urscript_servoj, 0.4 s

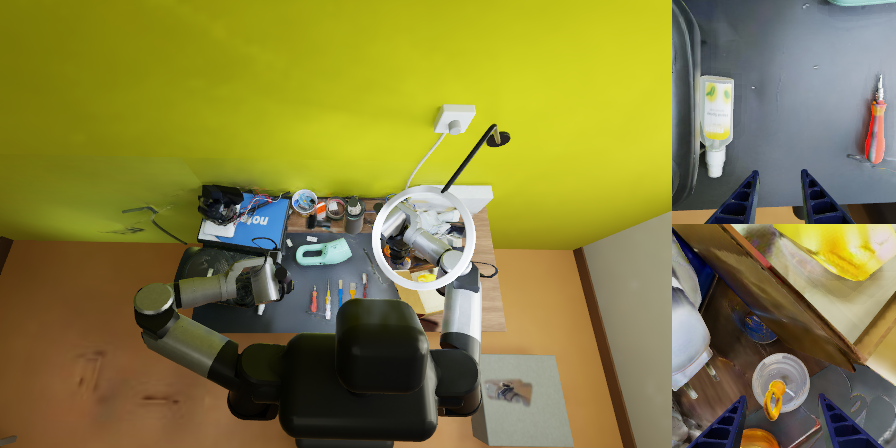R joints -77 -32 76 -57 -74 93 74, 391 -225 81, -24 -40 -89, -87 50 1, 47. L joints -63 85 -75 -137 67 69 15, 260 246 151, 14 0 -99, 0 -100 0, 29. Camera 61 57 1308, 36 -1 -93, 2 -100 1
servoj([-1.3352, -0.5582, 1.3330, -0.9943, -1.2871, 1.6300, 1.2937]) # right
rq_move(140) # right
servoj([-1.0970, 1.4850, -1.3003, -2.3935, 1.1631, 1.1982, 0.2632]) # left
rq_move(184) # left

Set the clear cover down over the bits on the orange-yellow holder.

servoj([-1.3235, -0.5606, 1.3463, -0.9884, -1.2852, 1.6092, 1.2908]) # right
rq_move(142) # right
rq_move(183) # left
